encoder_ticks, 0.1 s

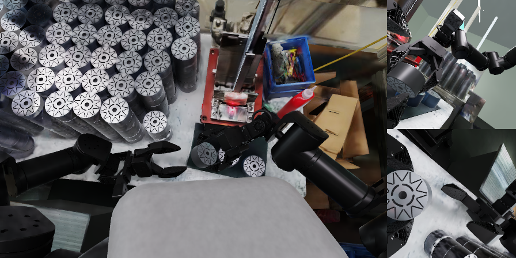R joints -36 -40 63 -107 -1 10 68, 274 15 66, -33 60 -73, 83 56 8, 75. L joints -19 56 -71 -83 -47 -48 47, 251 62 112, 26 -95 15, -46 -26 -85, 92. Camera 147 20 849, 26 5 -96, 18 -98 0
1643,1588,2767,836,2039,2159,2827,75,1836,2685,1244,1100,1519,1505,2580,92

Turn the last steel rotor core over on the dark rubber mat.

1680,1579,2725,899,1955,2046,2814,58,1836,2685,1244,1100,1519,1505,2580,92
